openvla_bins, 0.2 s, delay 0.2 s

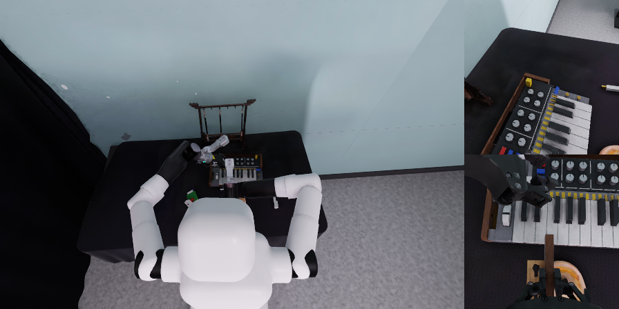R -7 172 1284, 0 4 100, 100 -3 0, 12. L -25 44 1332, 68 20 71, 33 78 -54, 29. Camera 1257, -1 -57 -82

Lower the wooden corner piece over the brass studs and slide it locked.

139 122 130 128 128 128 0 128 128 128 128 128 128 107
